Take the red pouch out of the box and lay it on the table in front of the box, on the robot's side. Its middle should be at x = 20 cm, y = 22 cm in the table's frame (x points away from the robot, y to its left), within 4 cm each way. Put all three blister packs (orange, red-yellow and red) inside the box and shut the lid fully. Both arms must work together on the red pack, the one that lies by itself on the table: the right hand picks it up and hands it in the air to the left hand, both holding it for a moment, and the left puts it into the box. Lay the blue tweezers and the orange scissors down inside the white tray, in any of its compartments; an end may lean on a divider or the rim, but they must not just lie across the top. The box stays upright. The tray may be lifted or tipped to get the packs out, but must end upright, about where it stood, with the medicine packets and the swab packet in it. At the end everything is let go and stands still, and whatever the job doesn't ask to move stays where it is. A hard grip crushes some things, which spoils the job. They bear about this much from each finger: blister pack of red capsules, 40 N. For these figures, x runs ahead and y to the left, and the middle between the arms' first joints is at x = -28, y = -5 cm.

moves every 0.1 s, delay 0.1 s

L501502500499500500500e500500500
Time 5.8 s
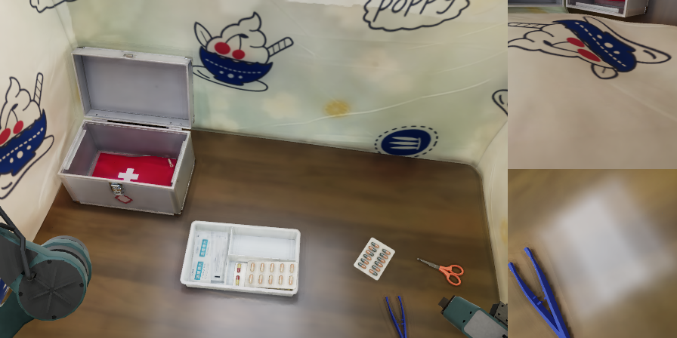C554 R595709314501583556578534448086e581702224 L395627355500581559495558419086e451610293

R502501499 L504506501496499498500e499499500
R502501499 L507512502492498496500e498498501
L511518503488498495500e497497502
L514524503485497495500e497497502
L517528502482496495500e496497503
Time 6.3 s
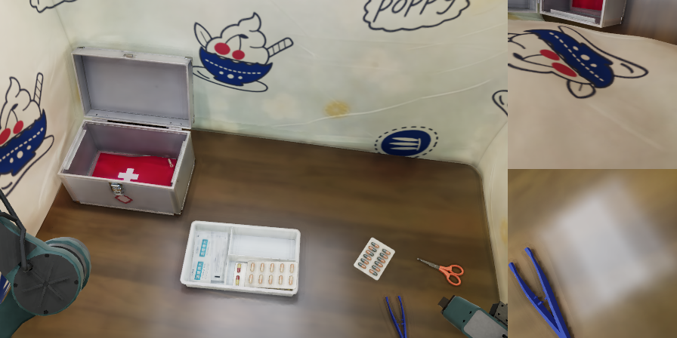C554 R594709314501583556578534448086e581702224 L398634356502589546501546411086e450610294

L520529501480496495500e495496504
L522530499479496497500e494496504
L524529498478496499500e494496504
L526527497478496500500e493496505
L527525497480496502500e493496505
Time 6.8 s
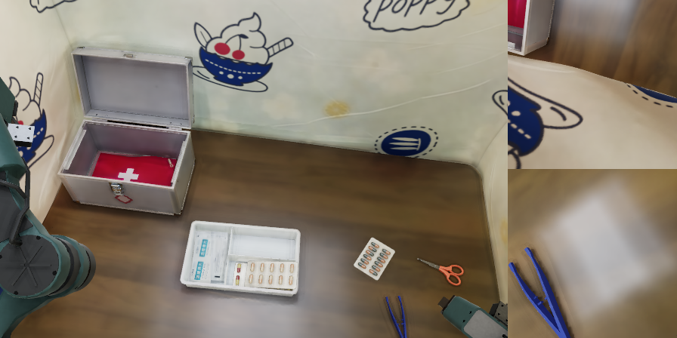C554 R594709314501583556578534448086e581702224 L410650356502600509511508401086e447608296

L528522497482497504500e493496505
L530518497484498505500e493497505
L530514498487498506500e492497506
L530510500490499507500e492497506
L531506501493500507500e492498506
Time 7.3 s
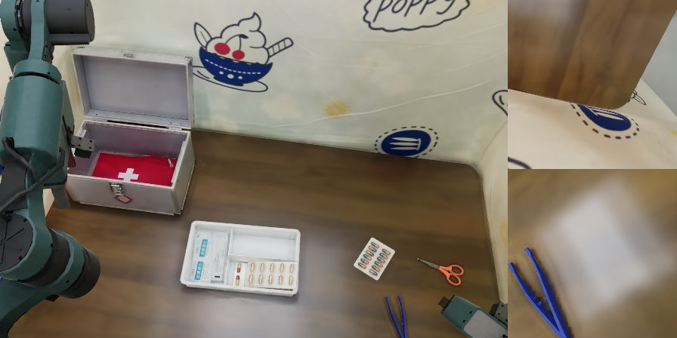C554 R595709314501583556578534448086e581702224 L425661354492598479519481404086e444607299

L530503502496500506500e493498505
L528501502498500506500e493498505
L527498502500500505500e494499505
L525496502501500503500e495499504
L521496503502500502500e495499504
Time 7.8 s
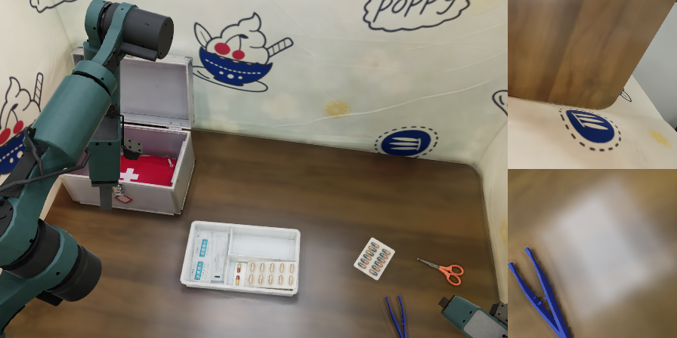C554 R595709314501583556578534448086e581702224 L440662355482595475522479405086e441607302

L517495503503499502500e496499503
L513496501e498500502
L507497500e499499501
L502498500e500499500
hold
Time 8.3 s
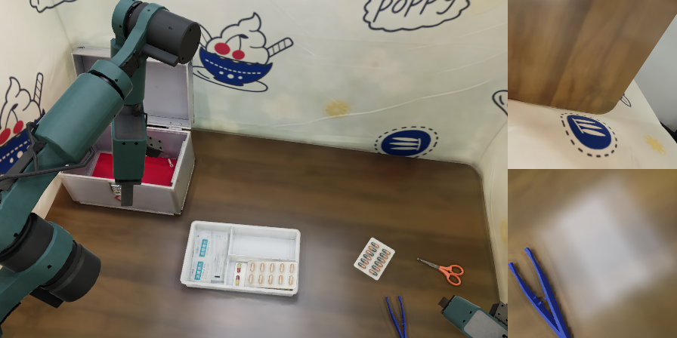C554 R595709314501583556578534448086e581702224 L447661356480595478524483404086e439606304

hold
hold
hold
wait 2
L500501501501500500500e503499498
L500504505502498501500e500501500
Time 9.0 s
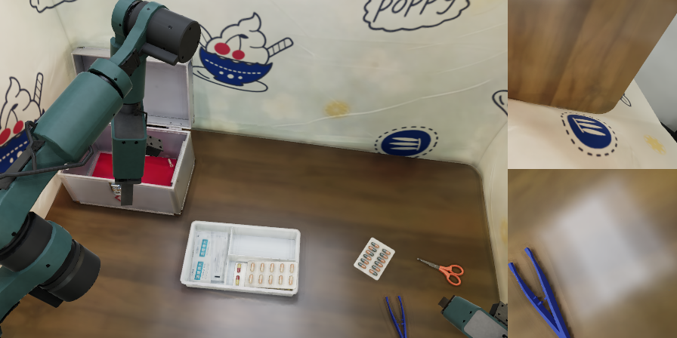C554 R595709314501583556578534448086e581702224 L447660356480595478524483404086e438607304

L500507510504495501500e494505505
L501511516506493501500e491510508
L501515520508491501500e486513511
L502515525510489500500e484516512
L502516528511486499500e482518513
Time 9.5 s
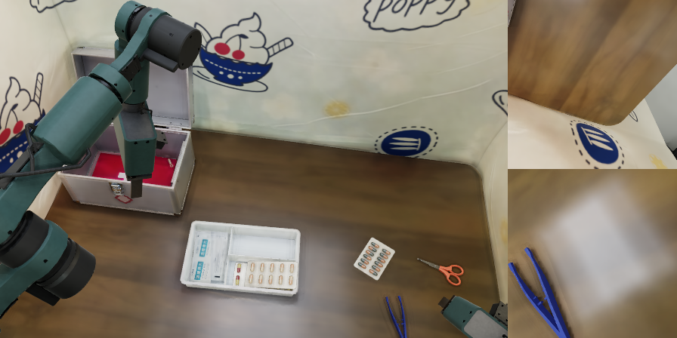C554 R595709314501583556578534448086e581702224 L447664362480597485534493406086e436610306

L501514532512484497500e481519513
L500511535514481495500e479523513
L498507537516478493500e476529513
L493504537516476491500e476529510
L489501537515475489500e478527507
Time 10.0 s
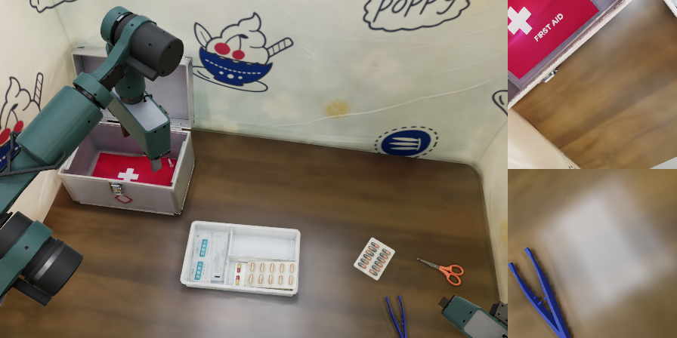C554 R595709314501583556578534448086e581702224 L448670382491599508567512427086e425622313

L484498536515475488500e479527505
L479495533514475488500e480527503
L475495529513475489500e482524502
L475494524511478490500e485521501
L477495519508482491500e488517500
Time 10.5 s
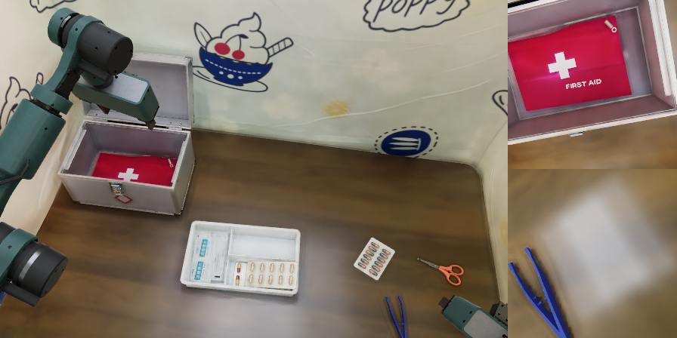C554 R595709314501583556578534448086e581702224 L439667399504595532595507468086e415634316

L481496514506486493500e491512500
L488498507504492496500e494508499
L495500502501497498500e498504500
hold
hold
